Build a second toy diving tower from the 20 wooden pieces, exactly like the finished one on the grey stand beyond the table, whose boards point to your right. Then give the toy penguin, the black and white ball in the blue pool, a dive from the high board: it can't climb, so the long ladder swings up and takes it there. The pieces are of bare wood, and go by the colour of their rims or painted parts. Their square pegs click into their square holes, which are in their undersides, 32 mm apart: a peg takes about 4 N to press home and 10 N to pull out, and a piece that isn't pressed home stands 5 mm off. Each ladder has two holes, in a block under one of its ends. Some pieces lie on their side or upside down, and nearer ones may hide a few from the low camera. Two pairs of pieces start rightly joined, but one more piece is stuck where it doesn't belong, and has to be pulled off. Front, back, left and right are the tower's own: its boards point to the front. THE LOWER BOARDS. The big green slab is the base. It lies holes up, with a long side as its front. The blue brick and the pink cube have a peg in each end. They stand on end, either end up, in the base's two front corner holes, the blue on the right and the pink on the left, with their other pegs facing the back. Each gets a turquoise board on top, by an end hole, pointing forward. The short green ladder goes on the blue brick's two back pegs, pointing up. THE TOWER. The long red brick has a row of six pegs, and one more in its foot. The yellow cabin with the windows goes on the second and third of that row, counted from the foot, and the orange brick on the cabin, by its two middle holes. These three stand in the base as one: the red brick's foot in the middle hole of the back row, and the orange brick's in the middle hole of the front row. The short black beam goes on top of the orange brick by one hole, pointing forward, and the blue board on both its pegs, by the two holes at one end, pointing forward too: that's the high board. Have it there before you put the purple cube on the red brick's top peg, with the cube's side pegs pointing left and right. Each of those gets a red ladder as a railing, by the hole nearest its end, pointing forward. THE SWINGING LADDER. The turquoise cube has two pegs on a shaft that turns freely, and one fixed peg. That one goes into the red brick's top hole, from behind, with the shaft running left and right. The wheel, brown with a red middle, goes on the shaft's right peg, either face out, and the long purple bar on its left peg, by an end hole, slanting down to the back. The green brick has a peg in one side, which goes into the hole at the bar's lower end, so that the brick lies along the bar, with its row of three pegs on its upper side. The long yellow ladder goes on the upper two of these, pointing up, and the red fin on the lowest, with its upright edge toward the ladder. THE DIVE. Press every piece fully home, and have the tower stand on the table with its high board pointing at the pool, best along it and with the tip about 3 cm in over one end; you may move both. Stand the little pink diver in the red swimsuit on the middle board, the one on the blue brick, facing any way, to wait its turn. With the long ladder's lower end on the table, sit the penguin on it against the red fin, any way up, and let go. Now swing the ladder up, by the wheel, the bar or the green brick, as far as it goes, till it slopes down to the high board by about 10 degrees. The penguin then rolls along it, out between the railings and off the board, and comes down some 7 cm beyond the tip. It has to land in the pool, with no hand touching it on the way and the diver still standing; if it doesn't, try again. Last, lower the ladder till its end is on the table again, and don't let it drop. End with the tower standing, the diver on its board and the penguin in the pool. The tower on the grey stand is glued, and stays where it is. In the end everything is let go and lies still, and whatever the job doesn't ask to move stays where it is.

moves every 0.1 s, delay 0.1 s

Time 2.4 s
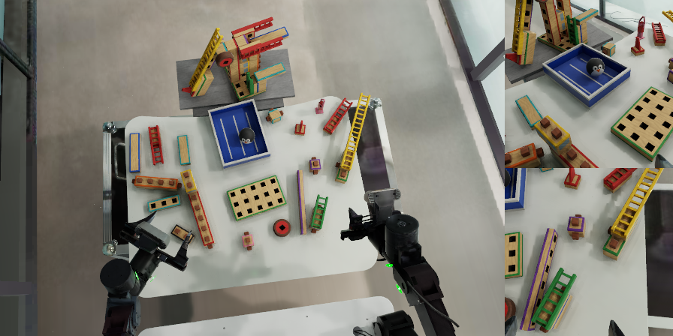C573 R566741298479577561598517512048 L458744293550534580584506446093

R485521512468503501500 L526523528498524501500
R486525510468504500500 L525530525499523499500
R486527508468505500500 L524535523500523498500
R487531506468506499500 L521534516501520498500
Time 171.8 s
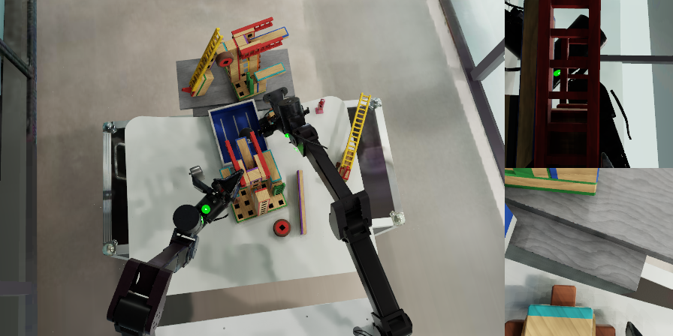C573 R520798383474577558592501540072 L498750322568500573499400501031

R500499500500500500470
R499497500501500500470
R499497500500500500482
R500497500500500500485
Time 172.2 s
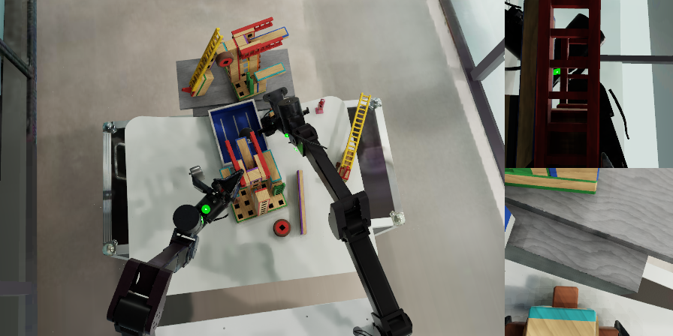C573 R520798383474577558592501540058 L498750322568500573499400501031

R499498500500500500485
R500499500500500500485
R500498501
R500498501
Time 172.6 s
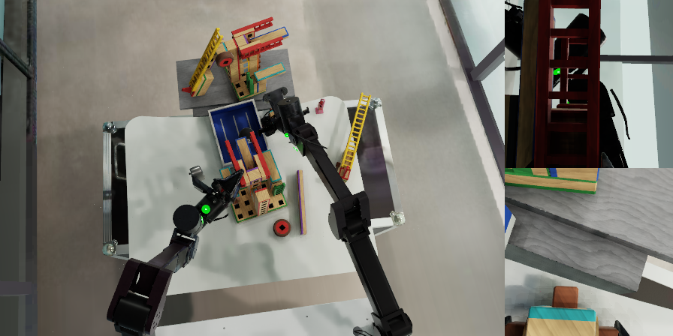C573 R520797383474577558592501540058 L498750322568500573499400501031

hold
hold
hold
R500494500
R500487500
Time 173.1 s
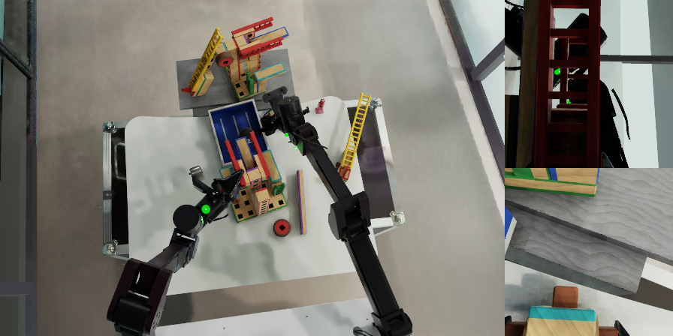C573 R520797383474577558592501540058 L498750322568500573499400501031

R501472498
R501460496
R503442491501501501490
R505431487502502501490
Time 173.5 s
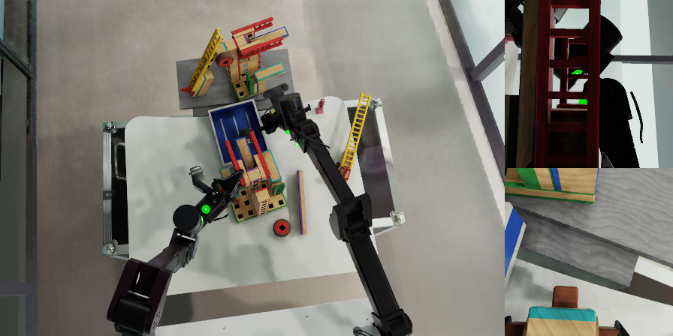C573 R521786381474578557592501540058 L498750322568500573499400501031

R507428482502503501490
R509433477501503501490
R513440470500503500490
R515442467500503500490
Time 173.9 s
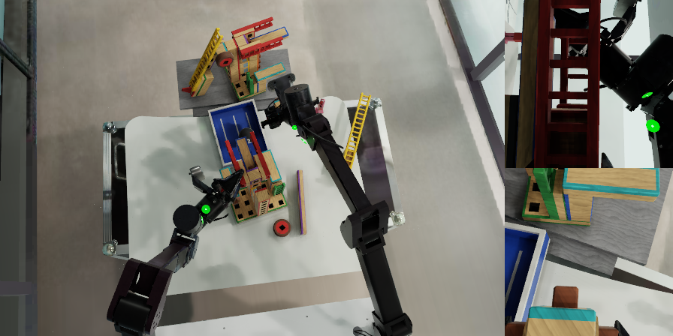C573 R524761373475577559592501538058 L498750322568500573499400501031

R516446462501504500490
R517450458500504501490
R514464451500503501490
R511475445500503500490
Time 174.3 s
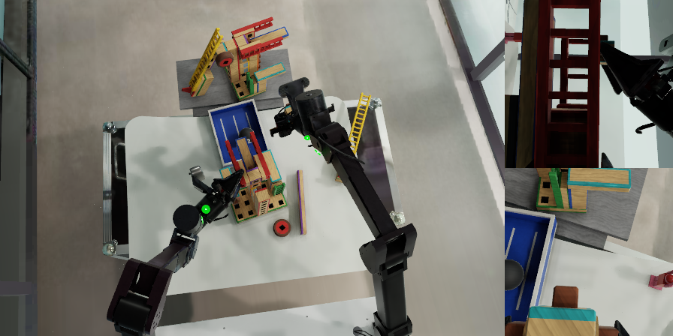C573 R530742357477577559594501535058 L498750322568500573499400501031

R505491451500503500490
R500499461
R499503476
R500502485501502501490
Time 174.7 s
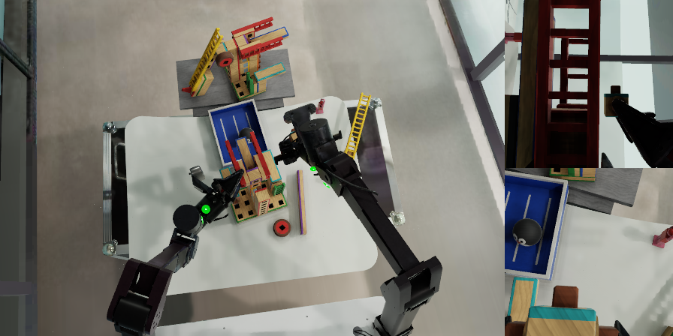C573 R531742340479579558594500534058 L498750322568500573499400501031

R500497495
R500496499
R500496501
R500497501
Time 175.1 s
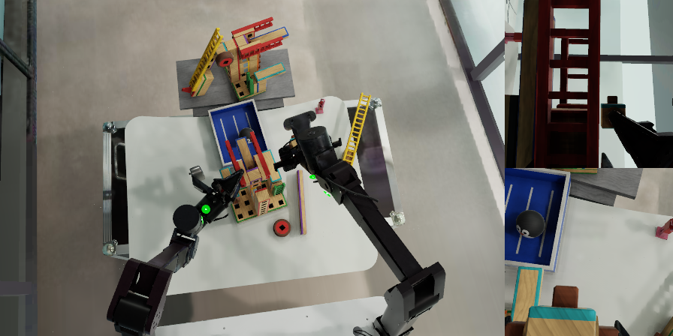C573 R531742338479578559594500533058 L498750322568500573499400501031

R500497501
R500496501
R500497500
hold
hold
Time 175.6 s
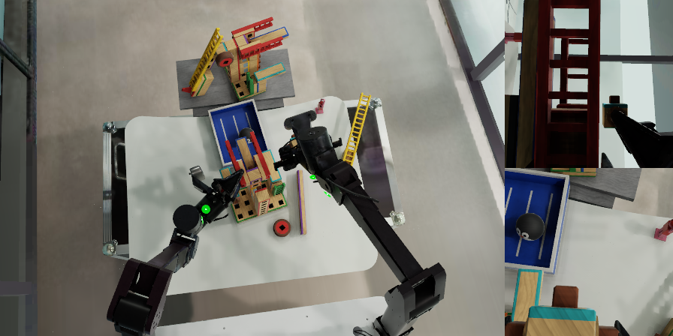C573 R531741338479578560595500532058 L498750322568500573499400501031

hold
hold
R498496495
R496493491
R492485478500499500490
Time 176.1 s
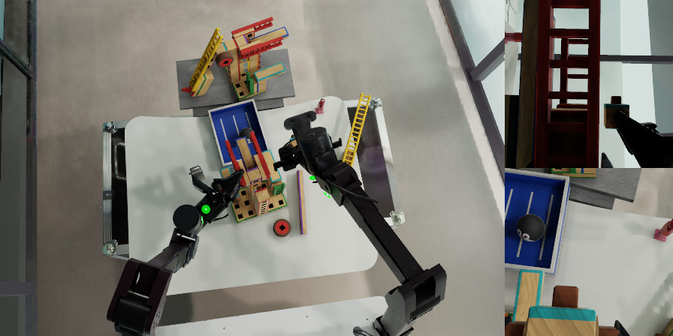C573 R530740337479577560595501532058 L498750322568500573499400501031

R490479467499498500490
R488473453
R489471444499498501490
R490479437
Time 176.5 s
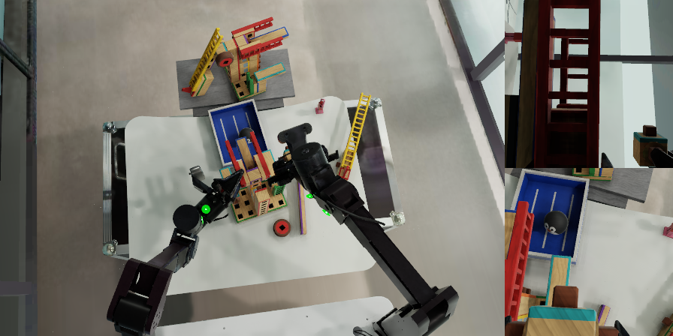C573 R524729321476576561594501535058 L498750322568500573499400501031

R491487435498499500490
R487519447497501499490
R483545461496503498490
R483561470497504498490
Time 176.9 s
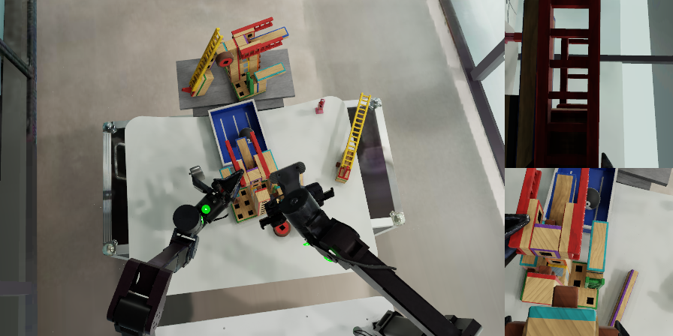C573 R519732300476577558593502537058 L498750322568500573499400501031

R485560471499504499490
R488547483501504500490
R490534496501504501490
R492517509502503501490
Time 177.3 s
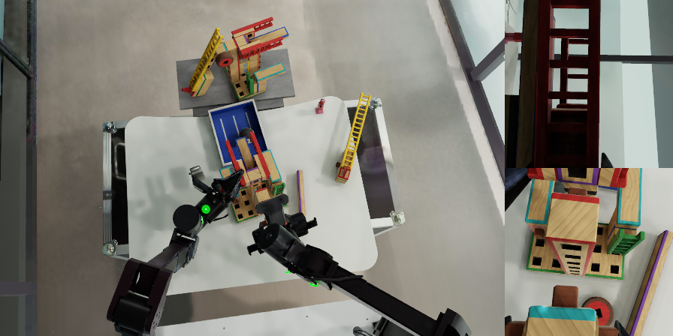C573 R513751291478578558594501534058 L498750322568500573499400501031

R495507515
R498501512
R499500506
R500502502
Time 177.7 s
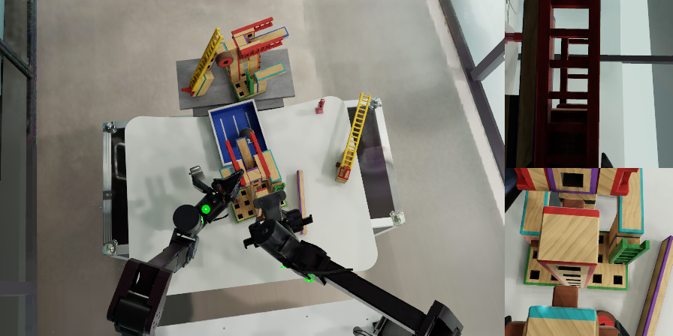C573 R513753295479578559595502532058 L498750322568500573499400501031

R500502501
hold
hold
hold
hold
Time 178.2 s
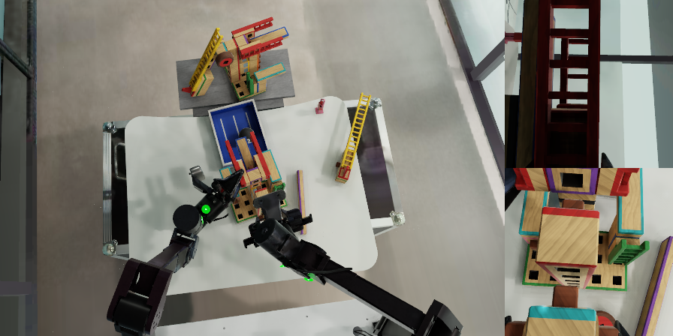C573 R513753295479578559595501532058 L498750322568500573499400501031

hold
hold
R500500502 L503502497500501500490
R499500504 L507504494501502501490
R500500503 L506504494
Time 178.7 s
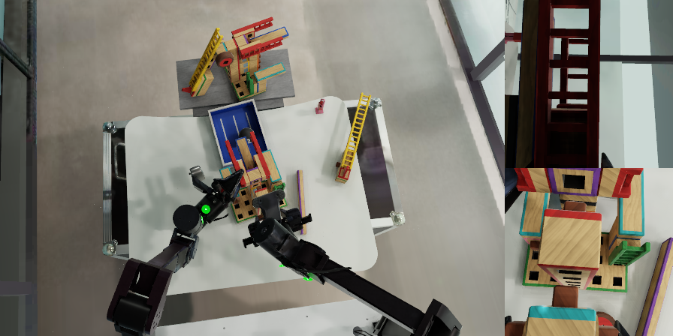C573 R512753296479578559595501533058 L498751322568500573499400501031

L505503494
R499500501 L503501495500501500490
R498499502 L503501495
R498499504 L503500494501501500490
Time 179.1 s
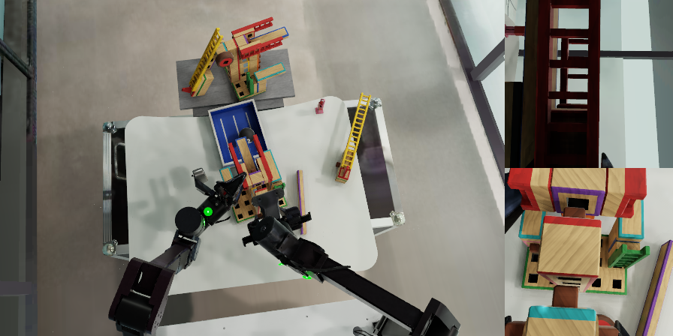C573 R512753297479578560595500532058 L500751320570500572499400501031

R499500504 L504500493
R499501504 L503500493
R498500505 L503500493
R498498504 L503500494
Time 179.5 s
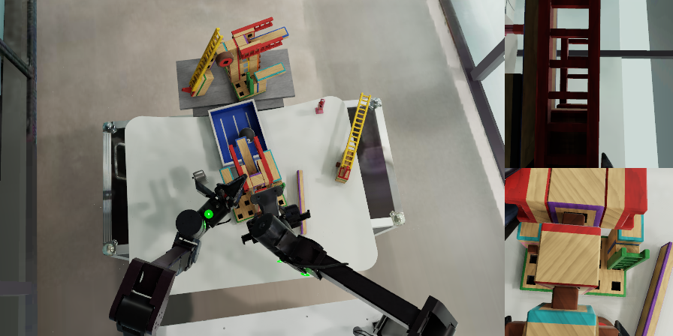C573 R512754298480579559595500533058 L500751319569499572499400500031

R498497503 L504501495
R498498502 L504501496
R498498502 L504501496
R498497502 L503501496
R498497502 L503501497
R498498502 L503501497
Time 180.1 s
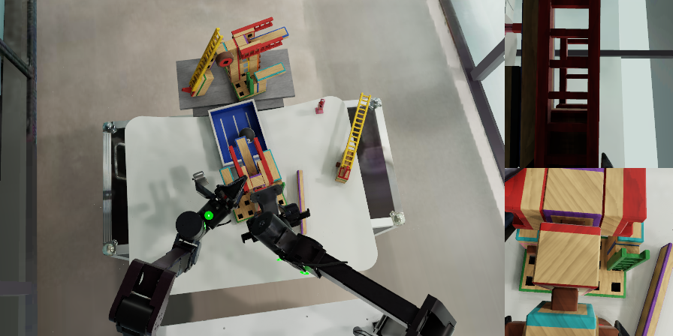C573 R512754298480579558595500533058 L500751319569499572499400500031

R498498501 L503501497
R498498501 L503501498
R498498501 L503501498
R498498501 L503501498
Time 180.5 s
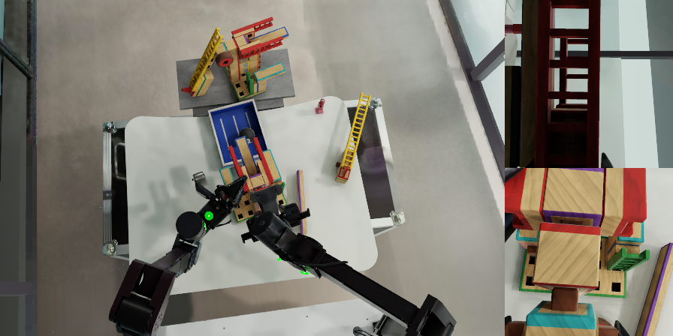C573 R512754298480579558595500533058 L500751318569499573499400500031

R498498501 L502501498
R501499497 L502501498
R503501492499500500490 L502501498
R504500491496500498490 L502501498
R505500491492500496490 L502501499
R504501493488500495490
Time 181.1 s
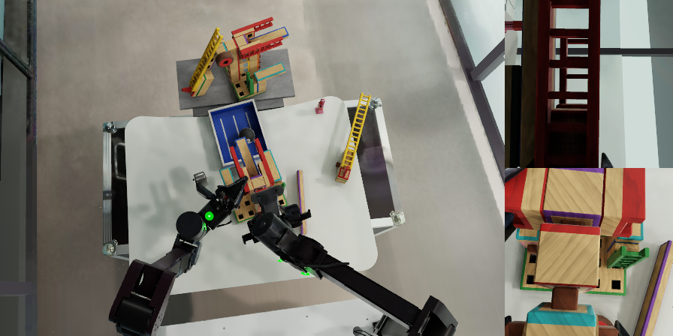C573 R512752297480580557594500533058 L501751318570500572499400500031

R503505494486500495490
R505507494488501495490
R505506494491501496490
R505506495494500497490
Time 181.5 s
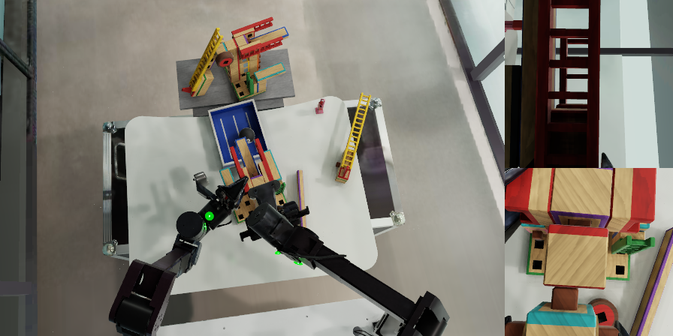C573 R511752297483587547595501533058 L501751318570500572500400500031

R505506495495500498490
R505506495496500498490
R505505495497500497490
R505505495497500497490
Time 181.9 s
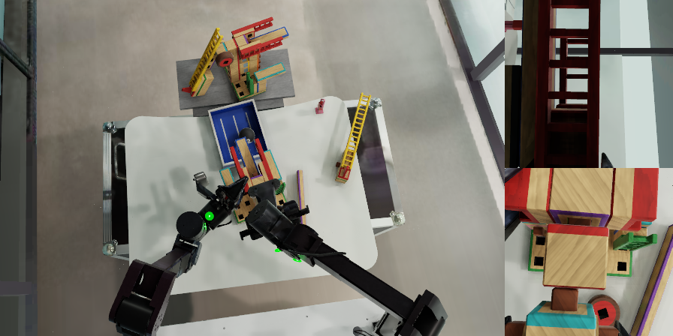C573 R512752296483587545595502533058 L501751318570500572500400500031

R505505495498500498490
R504504496
R502503497 L498500501
R502500498 L498500501
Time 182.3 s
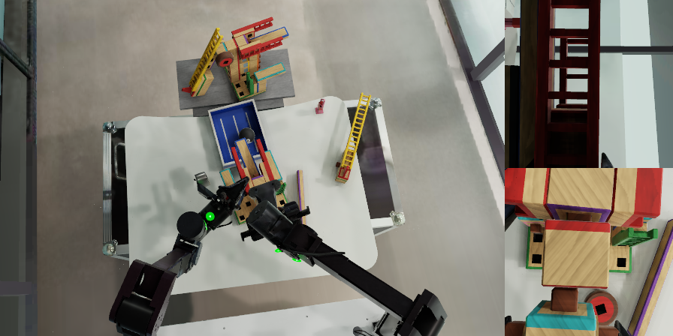C573 R512753296484588544595501533058 L501751318570500571500400500031

R502500499 L498500501
L498500501
L498500501
L498500501
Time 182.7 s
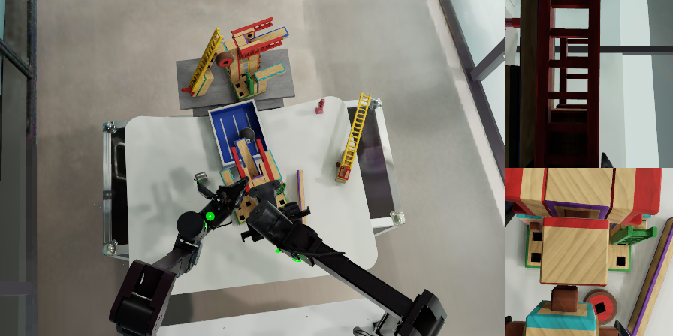C573 R513753296485588544595500533058 L501751318570500571500400500031

R503500499499498499490 L498500501
R506500498498497499490 L498499501
R505500500499497499490 L498500501
R501500501
R499500503
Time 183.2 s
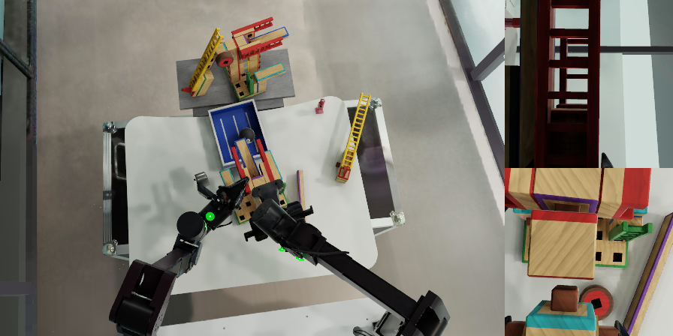C573 R515753296484589542594500534058 L501751318570500571500400500031

R498499504
R497499505
R496500506501499500490
R497501506
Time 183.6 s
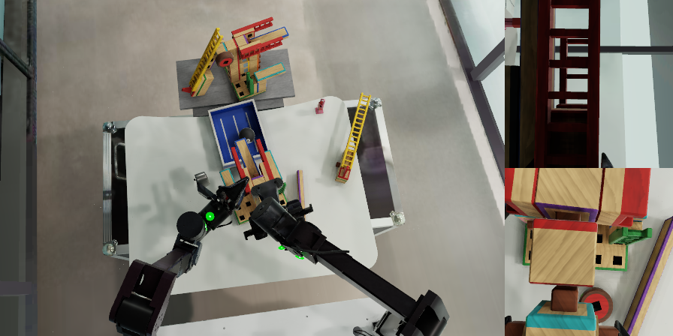C573 R514753297484589543594501534058 L501751318570500571500400500031

R496501507
R496500506
R496499506
R496497505
